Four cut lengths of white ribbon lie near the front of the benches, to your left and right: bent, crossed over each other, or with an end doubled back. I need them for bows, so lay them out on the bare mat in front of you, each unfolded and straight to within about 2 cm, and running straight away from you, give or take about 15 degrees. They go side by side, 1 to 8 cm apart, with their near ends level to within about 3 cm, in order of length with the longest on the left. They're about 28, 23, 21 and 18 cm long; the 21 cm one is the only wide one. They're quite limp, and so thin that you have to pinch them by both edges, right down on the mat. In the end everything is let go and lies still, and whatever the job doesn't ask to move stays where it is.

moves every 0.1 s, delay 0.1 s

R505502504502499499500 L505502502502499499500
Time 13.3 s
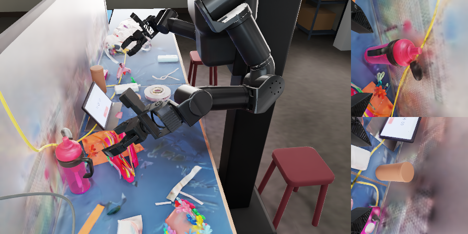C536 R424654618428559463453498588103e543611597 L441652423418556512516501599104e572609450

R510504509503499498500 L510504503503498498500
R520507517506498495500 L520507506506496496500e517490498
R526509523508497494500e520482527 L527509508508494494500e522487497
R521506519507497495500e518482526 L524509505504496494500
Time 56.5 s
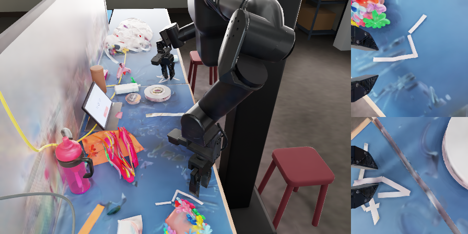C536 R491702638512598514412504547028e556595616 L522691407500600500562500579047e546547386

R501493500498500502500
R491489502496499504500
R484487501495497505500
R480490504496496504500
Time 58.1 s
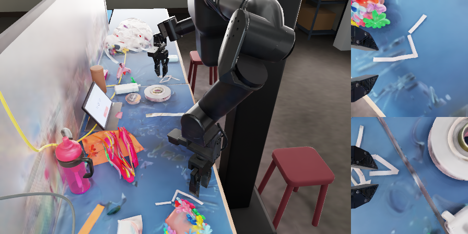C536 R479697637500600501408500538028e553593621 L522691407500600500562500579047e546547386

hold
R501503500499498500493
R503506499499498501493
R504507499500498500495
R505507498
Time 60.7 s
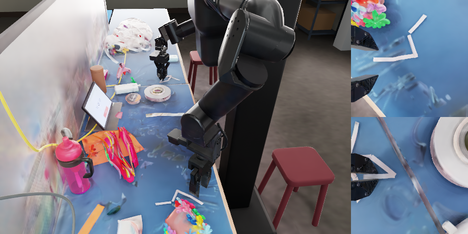C536 R480702636500600500406500535010e552594620 L522691407500600500562500579047e546547386

R501501500500500499492
hold
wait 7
R502501500499500499514
R502501500498500498507
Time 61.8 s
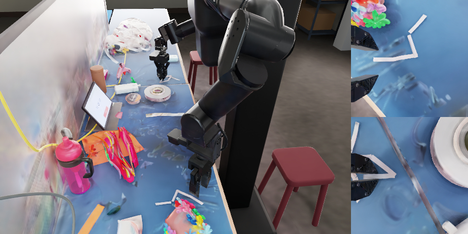C536 R480702636500600500406500535010e552594621 L522691407500600500562500579047e546547386

R502500500499500499489
R501500500500500499484
R502501499500500499490
R501501499500500499492
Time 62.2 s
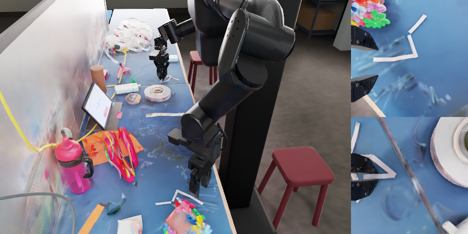C536 R480702637501600499406501535010e551594621 L522691407500600500562500579047e546547386

R501501499500500500492
R501501499500500500492
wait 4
R501496499500500500506
R501491499
R500479501
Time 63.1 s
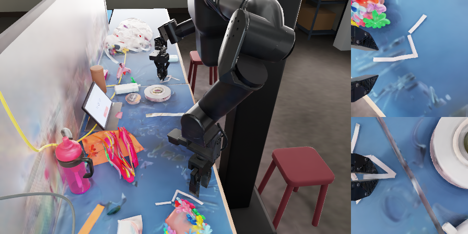C536 R481702636502600499406502535010e552593621 L522691407500600500562500579047e546547386

R498470502
R499461503500503504500
R501456504500505506500
R506455505499509507500
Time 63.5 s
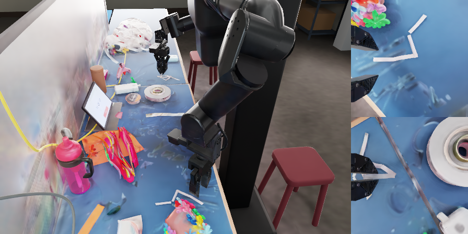C536 R481690636499600498407499537010e558589621 L522691407500600500562500579047e546547386

R507455506498511509500
R509455508497513510500
R510455509496514510500
R510455509495515510500
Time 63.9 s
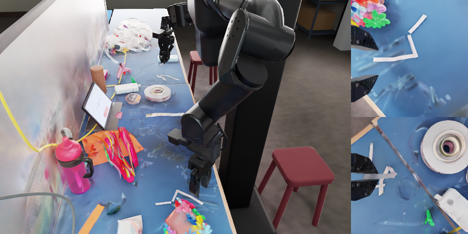C536 R483672637486599495415491552010e571585614 L522691407500600500562500579047e546547386

R510455509495515511500
R507457506495513511500
R504458502495511510500e520485484
R493461491494507510500e515485491
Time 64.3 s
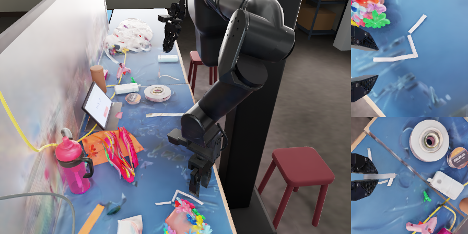C536 R486655639470595490429484568010e580582604 L522691407500600500562500579047e546547386

R488465482495504509500
R482475475495502509500
R479482472495501508500e504495497
R478486470495500507500e503492503
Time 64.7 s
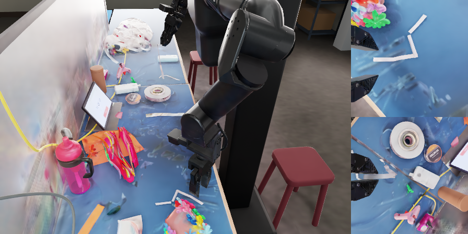C536 R481644631457589485436482574010e584580600 L522691407500600500562500579047e546547386

R489492480498499503500
R489496479496501503500
R486497472494504504500e502497500
R482496464492504505500e502496501
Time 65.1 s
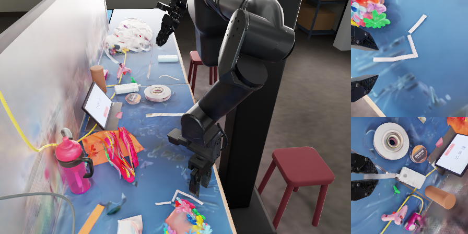C536 R475641622451585481439482577010e585578600 L522691407500600500562500579047e546547386

R491498475495501502500
R490500475495502502500
R486501470493505503500e500500500
R483500463490506505500e500500501
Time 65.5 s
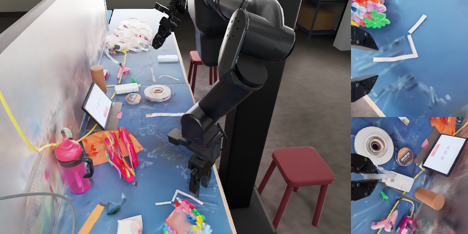C536 R470641611446581477444487582010e585578599 L522691407500600500562500579047e546547386

R491501474494503502500
R491501473494503502500
R487500468492505503500
R484500463490505504500e497504501
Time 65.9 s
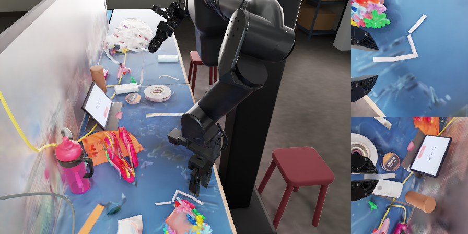C536 R466642600442576473450493587010e585579598 L522691407500600500562500579047e546547386

R488499473493503503500e498496511
R492501474494502501500
R488501469492504502500
R484499462490505503500e494509498
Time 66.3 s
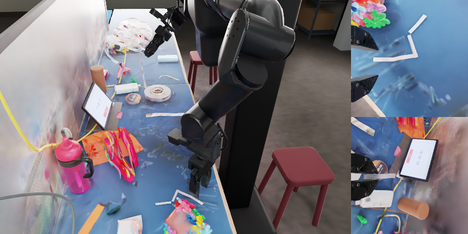C536 R461643588437571469456501590010e584581598 L522691407500600500562500579047e546547386

R488499472493503502500e496501508
R491499473495501501500
R490500469494503501500
R487498461492504502500e493510499
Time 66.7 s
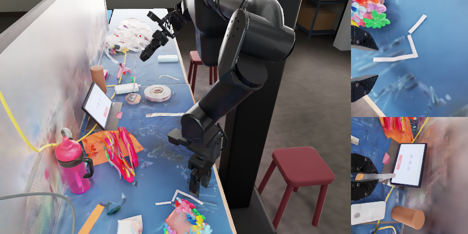C536 R457643577434567466462509592010e582584598 L522691407500600500562500579047e546547386

R490497472494503502500e494503509
R493498473496501501500
R492499469497503500500
R490497461495503500500
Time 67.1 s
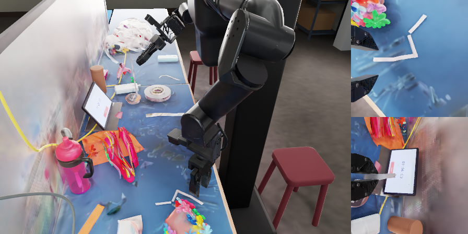C536 R453644565431564465467515593010e580587598 L522691407500600500562500579047e546547386

R491495470496502500500e488510508
R491496472497502500500e485510512
R491497468498502500500
R491497460495502500500
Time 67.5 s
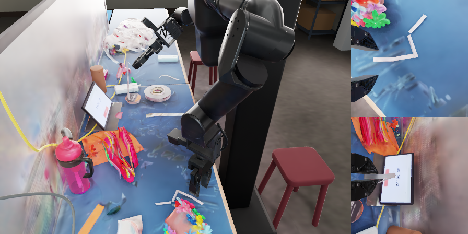C536 R450644554430563466472519594010e575592598 L522691407500600500562500579047e546547386

R492496471496502501500e487512499
R493498472497502500500e484513503
R492499468498502499500
R491498460496502499500
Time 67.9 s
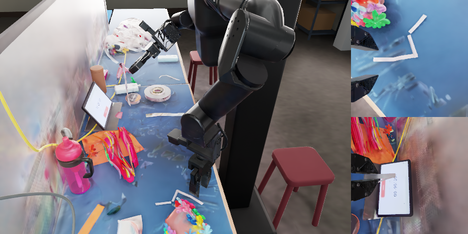C536 R448644542429563467476523594010e570598596 L522691407500600500562500579047e546547386

R493497473497502500500e484513496
R495501473498501498500e480513499
R495505469499500496500
R494503463498500496500
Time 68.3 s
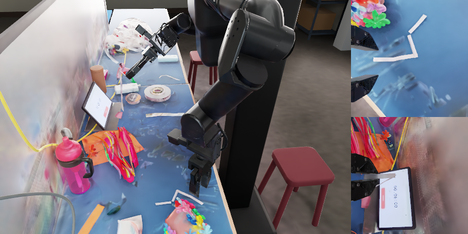C536 R446645530431564467480527594010e563604591 L522691407500600500562500579047e546547386

R495503469498500497500e478515487
R497505475499499496500e478512496
R497506482501499497500
R496503485500500498500
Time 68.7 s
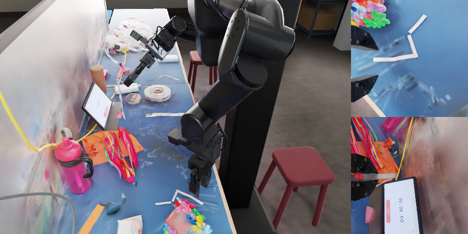C536 R445648519435568467482529594010e556609585 L522691407500600500562500579047e546547386

R499503487500500498500
R499502490500499498500e484505509
R499501492e481505515
R496502496501499500500
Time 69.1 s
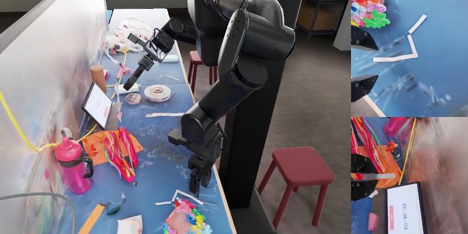C536 R445649514438571466483530594010e551612583 L522691407500600500562500579047e546547386

R499502493
R499502493500500498500e486503507
R499501494e483503511
R496500498
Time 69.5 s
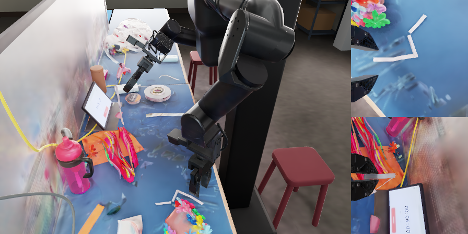C536 R445651511440572466484530594010e547613586 L522691407500600500562500579047e546547386

R498499499
hold
hold
hold
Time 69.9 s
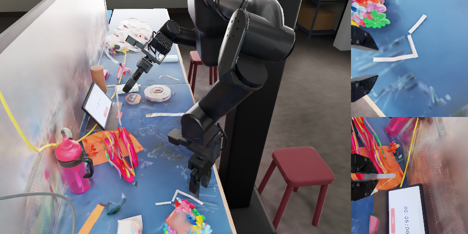C536 R445651511440572466483530594010e545613587 L522691407500600500562500579047e546547386

hold
hold
hold
hold
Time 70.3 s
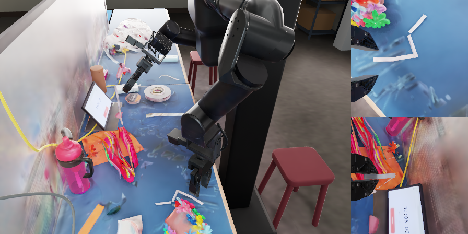C536 R445651511439572466483530594010e545613587 L522691407500600500562500579047e546547386

hold
hold
hold
hold
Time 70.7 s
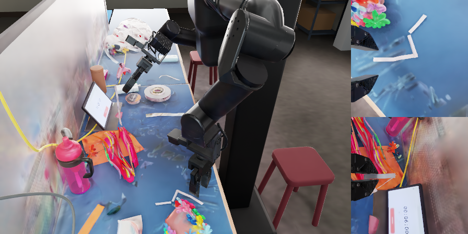C536 R445651511439572466483530594010e545613587 L522691407500600500562500579047e546547386

hold
hold
hold
hold
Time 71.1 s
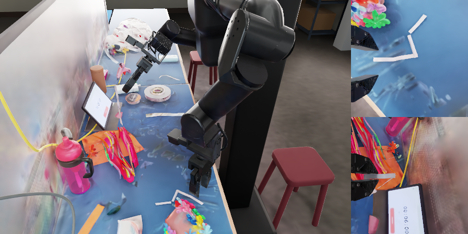C536 R445651511439572466483530594010e545613588 L522691407500600500562500579047e546548386

hold
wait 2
R500502500 L500502499
R501504500 L500503498
R507508501501500498500e495499512 L501504498
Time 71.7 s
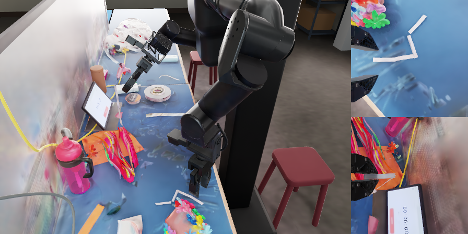C536 R444651511439572466483530594010e545613588 L522691406500600500562500579047e546548386

R513511500502499496500e494498514 L501504499
R519511501503499495500 L501504499
R524509501504499493500 L501505499
R534509501505499490500 L502506498
